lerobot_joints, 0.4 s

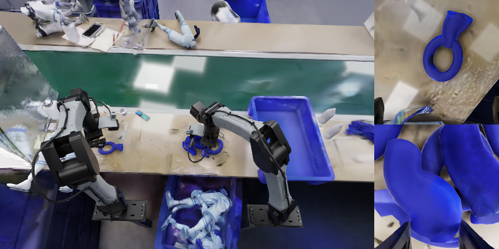R joints 41 124 95 -65 3 -35, 301 -54 44, -2 -8 -100, 97 -23 0, 44. L joints 23 97 75 -67 0 89, 280 430 114, 0 1 -100, -91 -40 -1, 97. Camera -107 48 922, 50 1 -87, 3 -100 1
{"right_j1.pos": 41.3, "right_j2.pos": 124.0, "right_j3.pos": 95.1, "right_j4.pos": -64.9, "right_j5.pos": 2.6, "right_j6.pos": -35.2, "right_grip.pos": 44, "left_j1.pos": 22.9, "left_j2.pos": 97.2, "left_j3.pos": 74.8, "left_j4.pos": -67.1, "left_j5.pos": -0.4, "left_j6.pos": 89.1, "left_grip.pos": 99}

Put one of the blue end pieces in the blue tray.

{"right_j1.pos": 39.9, "right_j2.pos": 120.6, "right_j3.pos": 101.4, "right_j4.pos": -74.2, "right_j5.pos": 2.5, "right_j6.pos": -36.8, "right_grip.pos": 0, "left_j1.pos": 22.9, "left_j2.pos": 97.2, "left_j3.pos": 74.8, "left_j4.pos": -67.1, "left_j5.pos": -0.3, "left_j6.pos": 89.1, "left_grip.pos": 99}
